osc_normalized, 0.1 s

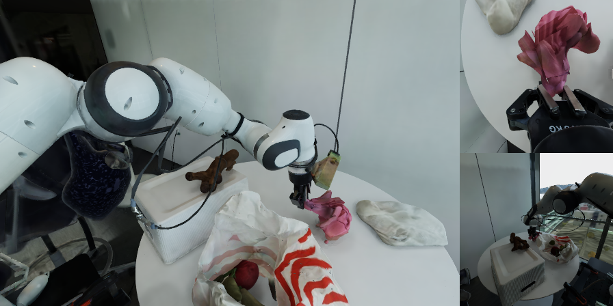R 794 -78 96, 23 0 -97, -96 -17 -23, 40. Camera 194 -377 605, 61 67 -43, 71 -70 -8

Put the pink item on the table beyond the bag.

[0.004, 0.011, -0.026, 0.000, 0.000, 0.000, 0.99]
